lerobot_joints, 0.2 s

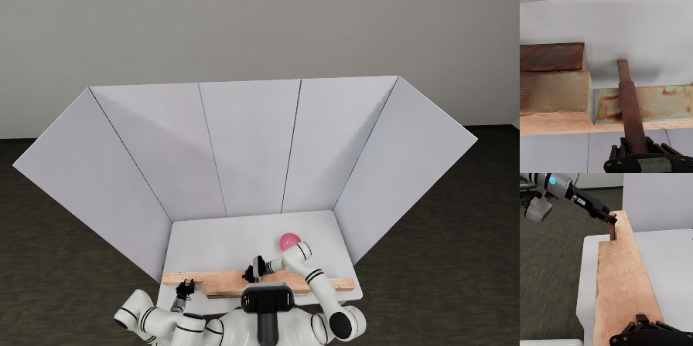R joints 99 110 128 -70 -76 48 -163, 281 93 157, 1 72 -70, 100 -2 0, 0. L joints -21 -64 -152 99 64 -81 23, 260 386 186, 82 -3 -57, 3 100 0, 30. Camera -77 34 1421, 66 -4 -75, -5 -100 1
{"right_j1.pos": 98.9, "right_j2.pos": 109.7, "right_j3.pos": 128.3, "right_j4.pos": -70.2, "right_j5.pos": -76.3, "right_j6.pos": 47.7, "right_j7.pos": -163.3, "right_grip.pos": 0, "left_j1.pos": -21.4, "left_j2.pos": -64.2, "left_j3.pos": -152.1, "left_j4.pos": 99.5, "left_j5.pos": 63.7, "left_j6.pos": -80.8, "left_j7.pos": 22.6, "left_grip.pos": 47}

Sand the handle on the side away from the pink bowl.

{"right_j1.pos": 99.0, "right_j2.pos": 109.8, "right_j3.pos": 128.2, "right_j4.pos": -70.5, "right_j5.pos": -76.2, "right_j6.pos": 47.2, "right_j7.pos": -163.2, "right_grip.pos": 0, "left_j1.pos": -21.2, "left_j2.pos": -65.5, "left_j3.pos": -152.5, "left_j4.pos": 101.9, "left_j5.pos": 62.2, "left_j6.pos": -81.7, "left_j7.pos": 25.9, "left_grip.pos": 0}
